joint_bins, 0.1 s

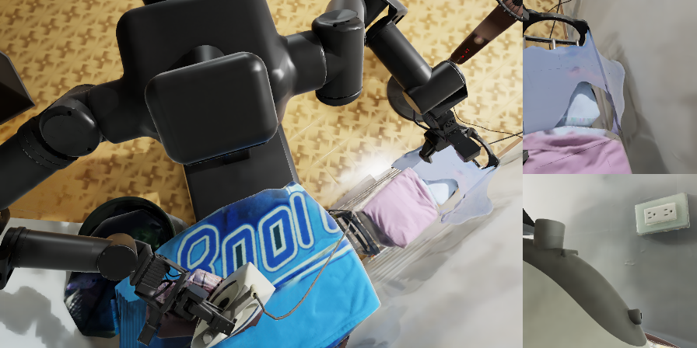R joints 131 -111 -85 -125 -150 -20 29, 431 -112 166, 72 69 1, 0 1 -100, 41. L joints 51 27 46 -120 25 54 -4, 171 638 -11, 43 44 -79, 26 -90 -36, 106. Camera 270 11 938, -20 6 -98, 27 96 0

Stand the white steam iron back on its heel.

128 128 128 128 128 128 128 103 128 128 128 128 128 128 128 254
